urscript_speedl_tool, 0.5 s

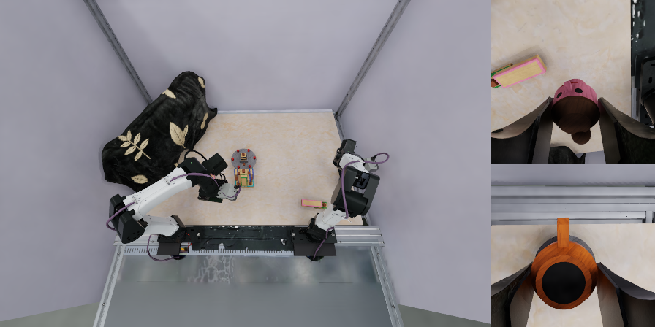R 494 912 407, 69 72 -5, -1 -6 -100, 60. L -168 822 296, 21 98 -5, -24 0 -97, 44. Camera 979, -2 88 48, 100 2 0

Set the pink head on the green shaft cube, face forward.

speedl(in_tool([0.001, 0.001, 0.000, -0.01, 0.01, 0.00]), a=5) # right
rq_move(199) # right
speedl(in_tool([0.133, -0.093, -0.108, 0.31, 0.08, -1.18]), a=5) # left
rq_move(255) # left
